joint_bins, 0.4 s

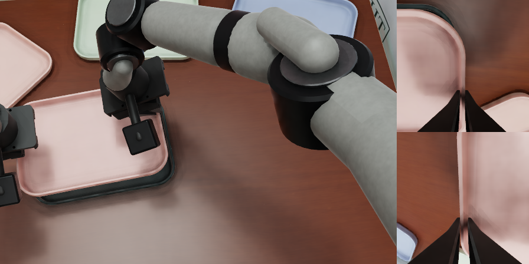R joints -70 -14 -87 -41 -33 -42 -73, 451 67 75, 8 -33 -94, -11 94 -33, 8. L joints -82 47 -109 -78 -51 -32 -20, 395 289 71, 14 2 -99, -12 99 0, 5. Camera 13 32 837, 45 -4 -89, -8 -100 0

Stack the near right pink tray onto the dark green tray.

128 128 128 129 128 128 128 10 128 128 129 128 127 128 128 0
